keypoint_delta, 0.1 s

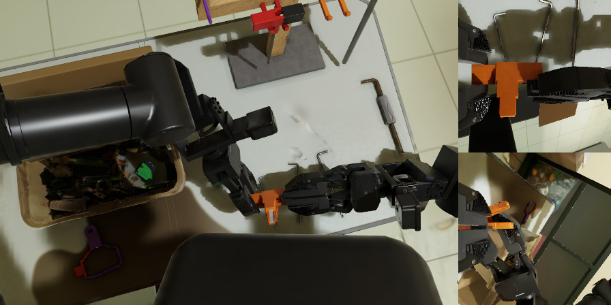R 123 689 73, -98 17 -13, -20 -54 82, 5. L 51 729 70, 47 73 -49, 0 -56 -83, 26. Camera 780, 0 97 23, 100 0 0

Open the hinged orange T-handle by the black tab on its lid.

R498498506500497501502508495 L500501499499514522499485479
